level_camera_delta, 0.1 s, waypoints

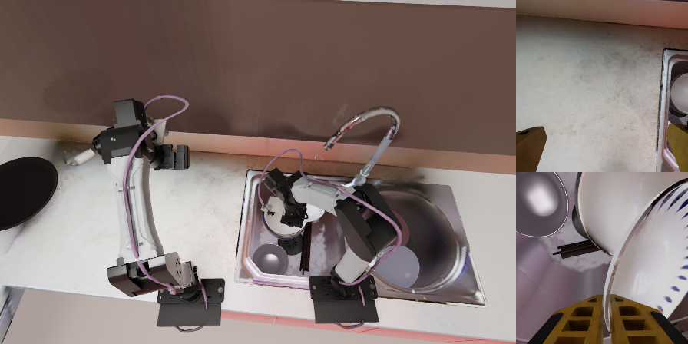R 125 899 389, 17 98 6, 32 -11 94, 4. L -254 624 440, 1 88 47, 100 -2 2, 94. Camera 1145, 0 84 54, 100 1 0

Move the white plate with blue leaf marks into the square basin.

R463493498494493518496 L500500500
